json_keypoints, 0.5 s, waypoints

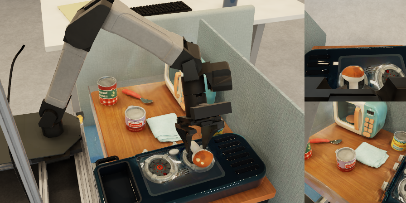R 359 -209 86, -3 -57 -82, -100 4 1, 45. Camera 52 -715 692, 26 74 -62, 95 -33 1
{"arm": {"points": [362.2, -140.9, 185.1, 390.9, -210.5, 86.2, 326.4, -207.8, 86.7]}}

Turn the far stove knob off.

{"arm": {"points": [365.6, -142.1, 172.0, 393.7, -210.7, 72.3, 329.6, -208.9, 73.7]}}
